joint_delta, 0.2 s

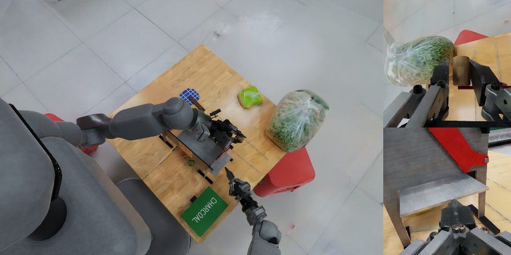R joints -36 43 -36 59 53 40 -52, 431 -118 95, 27 95 -18, 96 -28 0, 0. L joints 40 -76 7 -109 42 24 56, 511 -93 276, 53 -61 -59, -76 -4 -65, 23. Camera 171 -177 1111, 26 28 -93, 73 -68 0

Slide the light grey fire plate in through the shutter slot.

R475515545511465482504500 L500500500500500500500501
